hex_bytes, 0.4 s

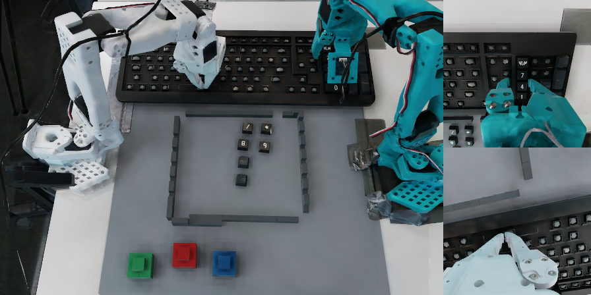R -53 557 381, 0 100 0, -97 0 23, 0. L 165 538 420, 2 100 1, 100 -2 -2, 26. Camera 582, -1 91 42, 100 1 0

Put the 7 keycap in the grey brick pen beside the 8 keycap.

800800800800800800FFF8097FA800802806821C5A
